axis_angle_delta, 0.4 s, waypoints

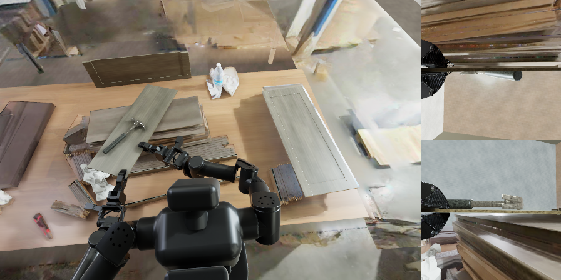R 505 293 268, 48 88 -3, -3 -1 -100, 5. L 348 361 274, 99 -12 -2, 2 1 100, 6. Camera -175 -42 1289, 55 -3 -83, -8 -100 -2

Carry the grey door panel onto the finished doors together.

right position: 0.1 0.1 2.6; rotation: 0.48 -0.83 0.27 1.9; gripper: 0.0
left position: 0.1 0.1 2.1; rotation: 0.38 -0.92 0.06 1.2; gripper: 0.0
